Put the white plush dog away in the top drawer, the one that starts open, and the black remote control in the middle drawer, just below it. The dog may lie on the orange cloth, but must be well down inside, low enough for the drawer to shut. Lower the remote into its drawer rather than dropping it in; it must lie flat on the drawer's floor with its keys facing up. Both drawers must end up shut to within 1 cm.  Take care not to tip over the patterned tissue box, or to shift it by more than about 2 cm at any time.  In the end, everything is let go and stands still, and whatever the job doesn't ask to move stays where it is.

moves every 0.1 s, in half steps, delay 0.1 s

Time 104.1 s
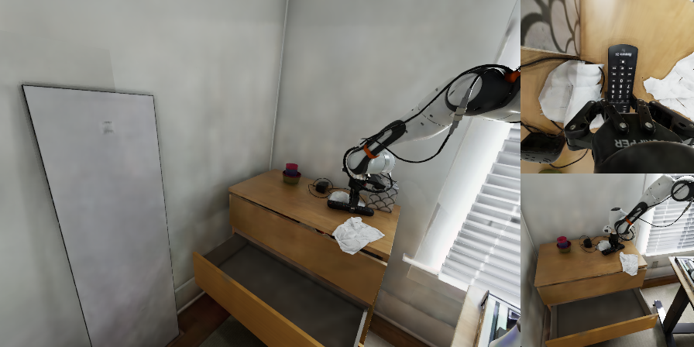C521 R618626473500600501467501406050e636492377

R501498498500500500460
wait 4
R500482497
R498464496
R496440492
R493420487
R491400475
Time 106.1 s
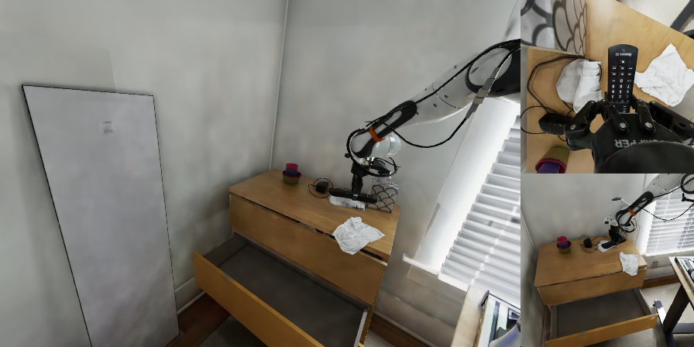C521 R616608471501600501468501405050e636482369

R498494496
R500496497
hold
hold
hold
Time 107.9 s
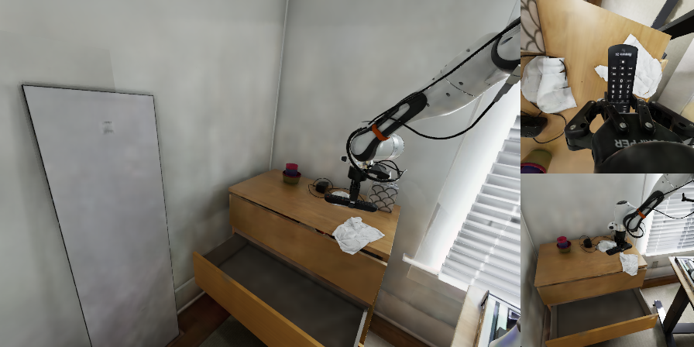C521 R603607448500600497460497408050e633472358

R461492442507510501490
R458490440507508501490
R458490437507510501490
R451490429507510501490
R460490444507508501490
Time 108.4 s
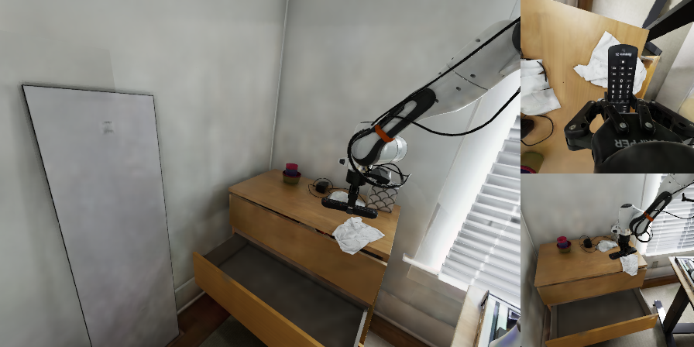C521 R596606435501600497456498410050e631468351

R457490441507508501490
R456488440507510501490
R450490431507510501490
R456490446508508503490
R456488443508508503490
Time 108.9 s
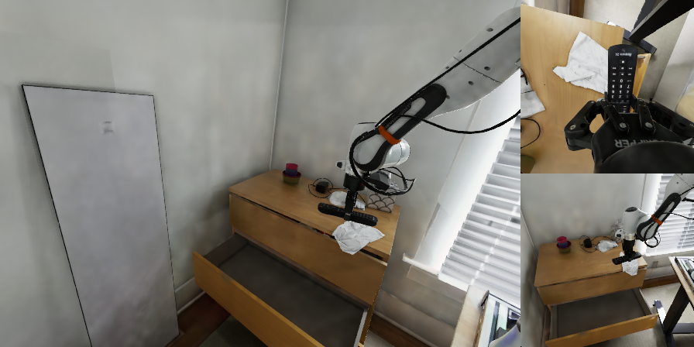C521 R588606421502600497451498413050e629464344

R454488442508510503490
R449488432506512502490
R455490447506510502490
R453488443508508503490
R451490442508510503490
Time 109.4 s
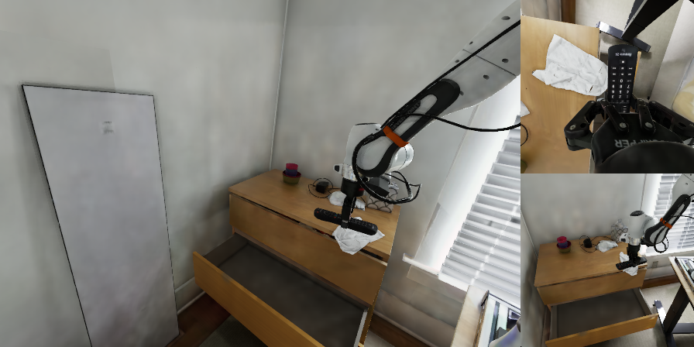C521 R581605408502600497447498415050e627461337

R446490433508510503490
R454490449508508503490
R452498448508508503490
R452508445508508503490
R454514452506508505490
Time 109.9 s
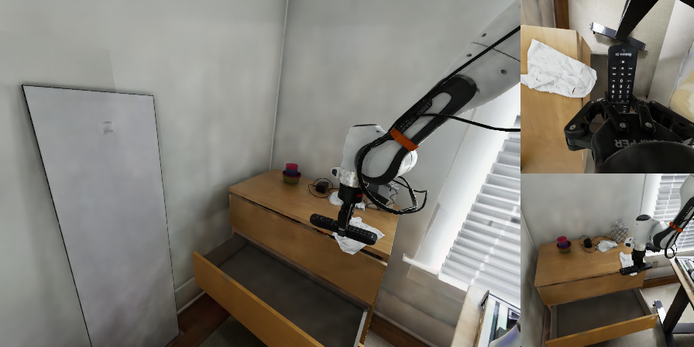C521 R574605396502600497443499418050e626460332

R456534453506508505490
R458552460506508505490
R464550475505506504490
R470570487
R471586498
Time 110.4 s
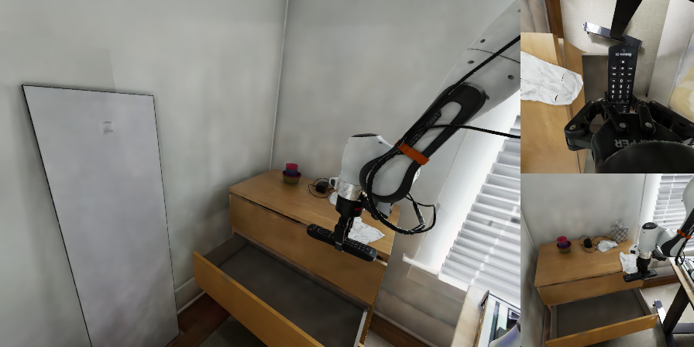C521 R570611386502600498439500421050e624461332

R474598505
R475610509
R476616512
R474618518
R471596521
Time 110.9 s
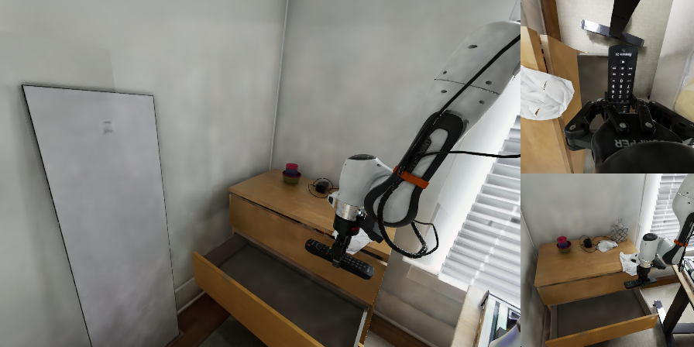C521 R570626383502600499439500421050e618467343

R471598521
R472602523
R474610523e415588558
R476594522e424578545
R477600520
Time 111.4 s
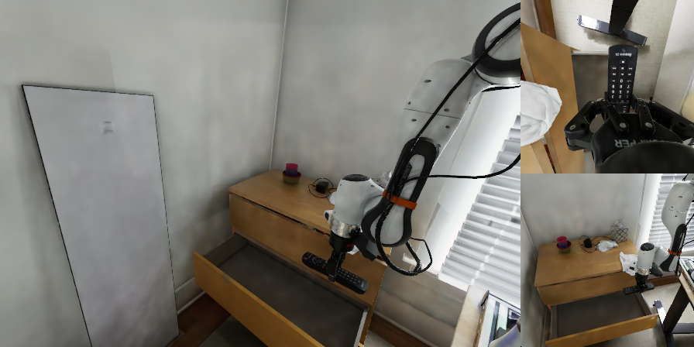C521 R569641384502600498438499422050e609477354

R477604520506496502490
R480614522506496502490
R483598522
R484604521
R484608523
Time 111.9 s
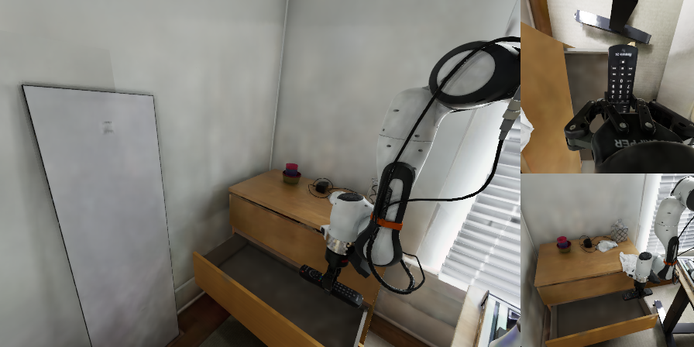C521 R569656384502600498438500421050e599489360

R484616523
R486600522
R487606520
R488608521
R489616524
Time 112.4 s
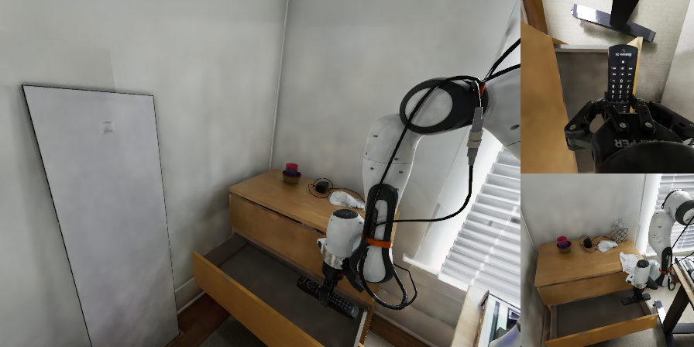C521 R569670385502600498438499421050e592502365

R488600521
R488606521506498502490
R490610520506498502490
R491618521506498502490
R492602519506498502490
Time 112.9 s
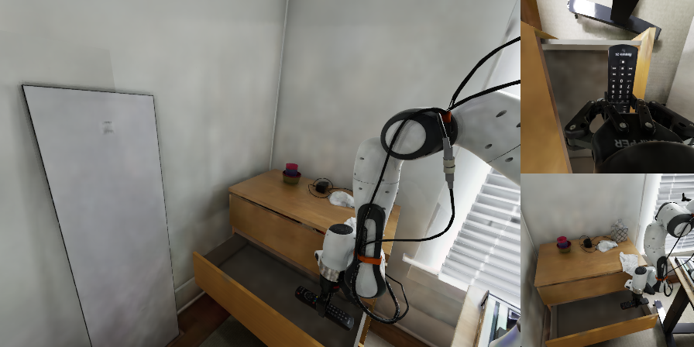C521 R569685386502600497438499422050e589516368

R491608518506496502490
R492612517506496502490
R491620515508496503490
R491604515508496503490
R492608514508496503490
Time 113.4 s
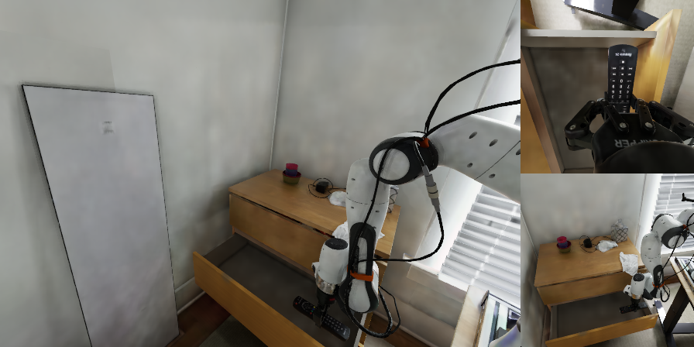C521 R569700386502600497437499422050e587531370

R492612514506496502490
R490620513506496502490
R491604511506496502490
R494608508506496502490
R494606508505496504490
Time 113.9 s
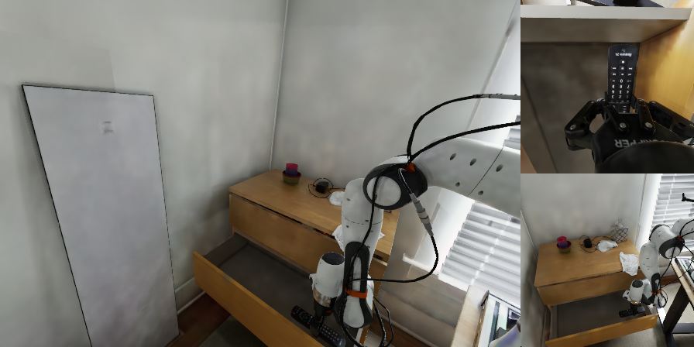C521 R569715387502600498437500422050e587546370

R492602507503496502490
R494596505503496502490
R496586505
R496574505
R499564504
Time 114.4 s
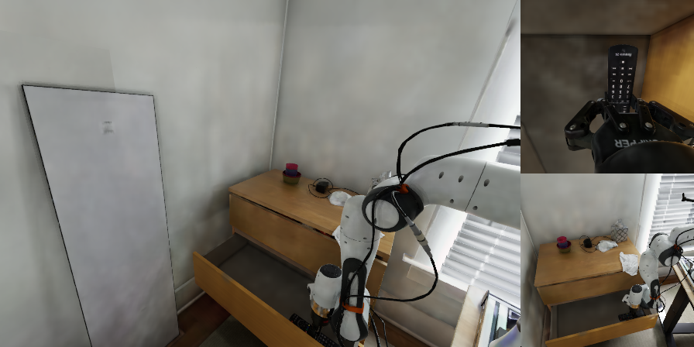C521 R568727387501600499437500422050e589559368

R499556504
R500552503
R502548501
R501548498
R502546497500494500490
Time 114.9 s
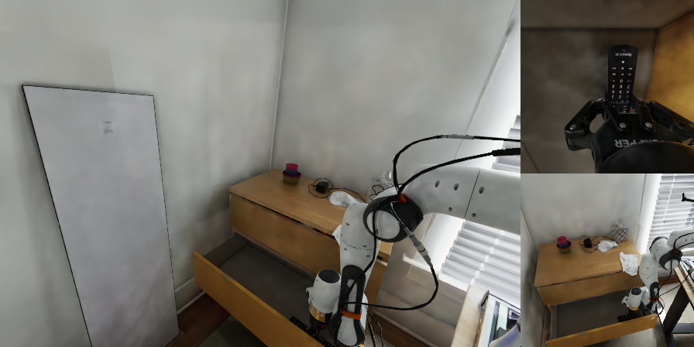C521 R568733388500600500437500423050e591565367

R502542497500494500490
R504536498500494500490
R504530498500494500490
R504526498501494498490
R504524498501494498490
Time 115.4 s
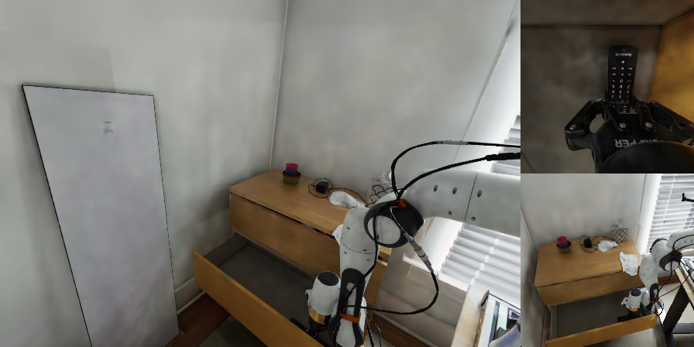C521 R568735388500600500436500423050e591568366

R505522496501494498490
R504520495500494500490
R502516497
R501510498
R500504500
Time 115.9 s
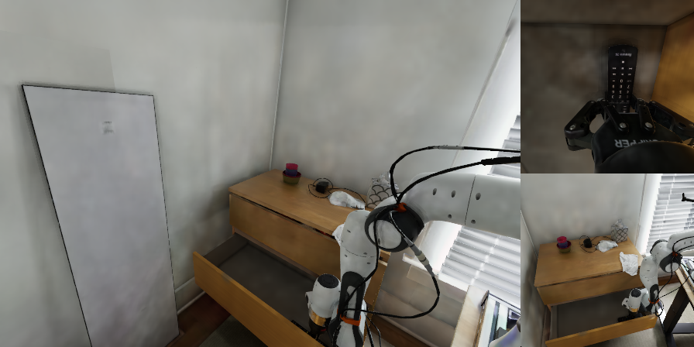C521 R568738388501600500438500422051e592570366

R500504500
R500504500
R500504500
R500504500
R500504500
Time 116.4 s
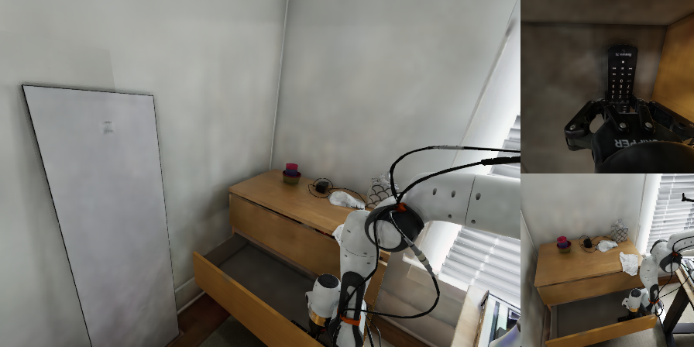C521 R568738388501600500438500422050e592570366

R500504500
R500504500
R500504500
R500504500
R500504500500500500518
R500504500500500500518
R500504500500500500518
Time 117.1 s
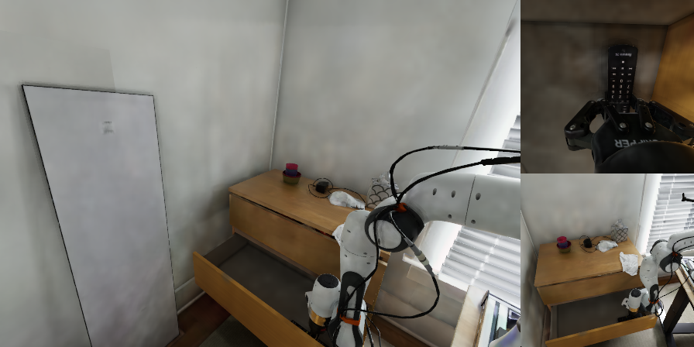C521 R568738388501600500439500421053e592570366

R501504498500500500513
hold
R500496500
R499494502
R499492502
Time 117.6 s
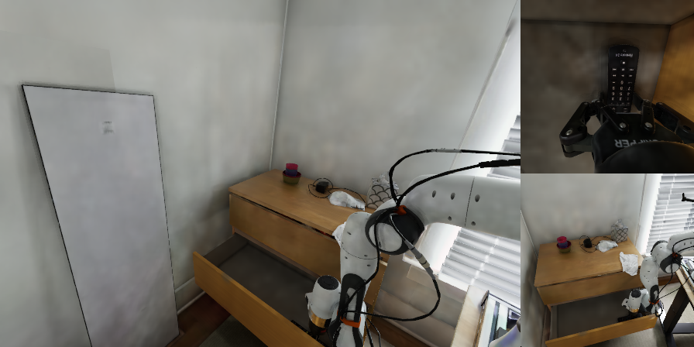C521 R568739388501600500439500421069e592571365

R500494500
R500494500
R501494498
R501494498
R501468498
R501444498
R502406497
R502378494
R505354491
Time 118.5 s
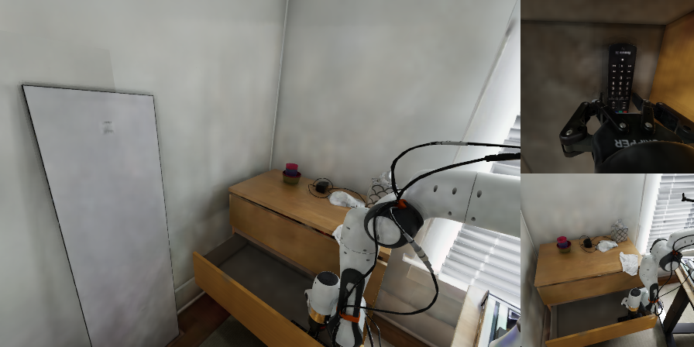C521 R567734389500600500439500421069e591566367

R508340486
R512334481
R515330481
R516330479
R518330481
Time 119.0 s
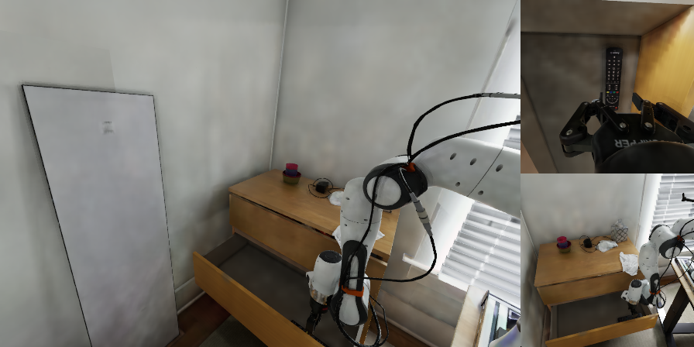C521 R565710389500600499439499421069e587543370

R518372481
R518416484
R518454484
R515480487
R512490491
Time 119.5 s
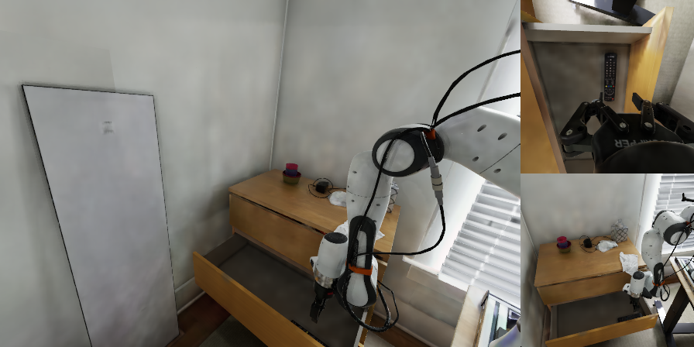C521 R566693388500600499439499421069e587525369

R508492496
R503492500
R499492502
R496494502
R496496502
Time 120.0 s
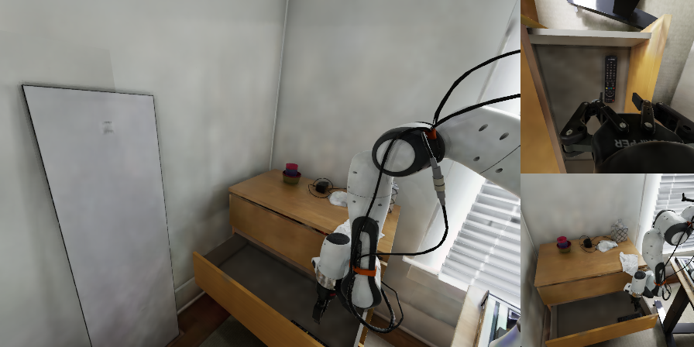C521 R568692387501600499439500421069e586524368

hold
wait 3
R485488481
R469472458503500500500
R454458442
R447464431514500488482
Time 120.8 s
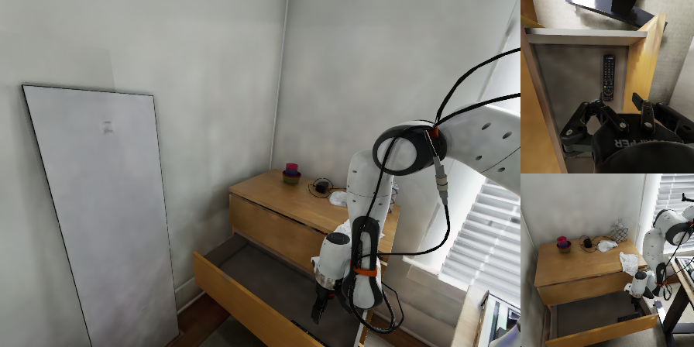C521 R565690384500600500439500421069e583522364

R446472430524500478482
R447488431535500471466
R447498428541500466475
R449508432544502463466
R453516440545502464475
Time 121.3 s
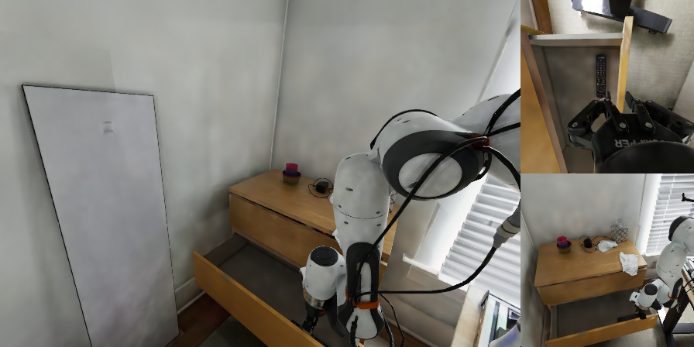C521 R555685371512598516440520422035e566520334

R458538457545502464470
R461560472545500464479
R472590491543500468488
R481614505539500470500
R489618514532500475500
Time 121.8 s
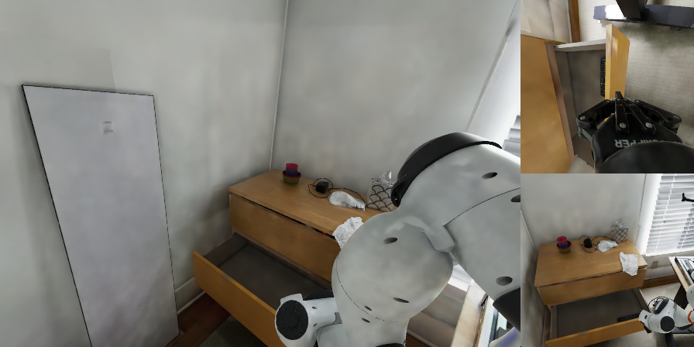C521 R548687359532585541448552432000e561530295

R500626526530502475500
R508626532528502477500
R523600546522502482500
R536574558513500487500
R551550571506500492500e504558544
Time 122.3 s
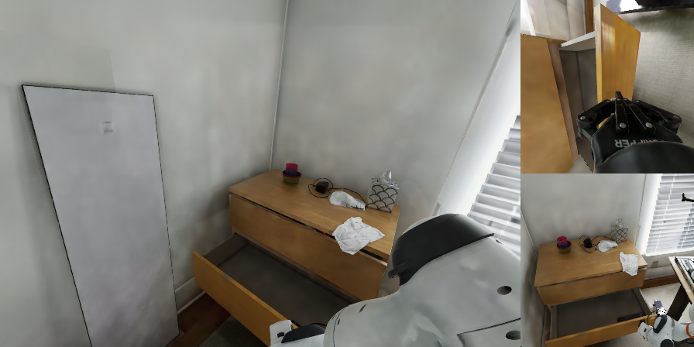C521 R549702363542573555455569443000e563552288

R561532575502500494500e497534553
R552526563
R569524574496502495500
R580522580496502495500
R581520578
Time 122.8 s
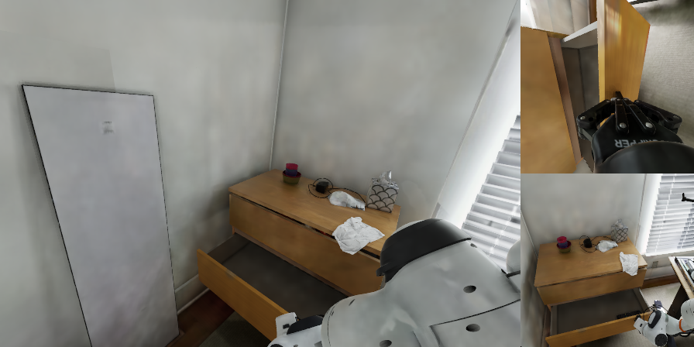C521 R555705374542571557456571445000e563557294

R584520584498500493500e498522562
R588520586498500493500e500522566
R583520580496500495500
R584520581
R586520582
